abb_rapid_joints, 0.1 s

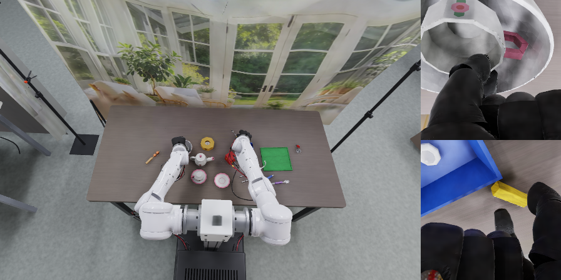R joints -53 -86 61 -43 -49 35 12, 640 -171 28, 41 52 -75, -61 77 20, 32, tips 7 -122 196, 11 -167 193, -3 -123 118, 10 -123 107, 24 -121 99. L joints 72 -68 -58 -77 63 31 -23, 567 209 49, 27 -33 -91, 78 62 0, 1, tips -11 136 189, -14 145 187, -28 122 116, -12 121 111, 6 120 103. Camera -155 36 1408, 49 -1 -87, 2 -100 2
T_ROB_R: MoveAbsJ [-53.0,-85.9,61.1,-42.7,-49.4,34.9,11.7], vmax, fine, tool0;
T_ROB_R: g_MoveTo 31.8;
T_ROB_R: Set_thumb [6.7,-122.3,196.4];
T_ROB_R: Set_index [11.2,-166.8,193.0];
T_ROB_R: Set_middle [-2.6,-123.0,118.5];
T_ROB_R: Set_ring [10.0,-123.4,107.4];
T_ROB_R: Set_little [23.6,-120.5,99.2];
T_ROB_L: MoveAbsJ [72.0,-68.5,-57.8,-76.8,62.8,31.2,-23.2], vmax, fine, tool0;
T_ROB_L: g_MoveTo 1.2;
T_ROB_L: Set_thumb [-10.9,136.2,189.0];
T_ROB_L: Set_index [-14.5,145.2,187.2];
T_ROB_L: Set_middle [-27.5,122.4,116.4];
T_ROB_L: Set_ring [-11.9,120.6,111.3];
T_ROB_L: Set_little [6.1,119.6,103.4];

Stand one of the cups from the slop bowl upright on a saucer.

T_ROB_R: MoveAbsJ [-51.8,-86.7,62.2,-40.4,-48.6,34.2,10.4], vmax, fine, tool0;
T_ROB_R: g_MoveTo 31.9;
T_ROB_L: g_MoveTo 0.0;
T_ROB_L: Set_thumb [-11.1,136.0,189.1];
T_ROB_L: Set_index [-14.5,145.5,187.4];
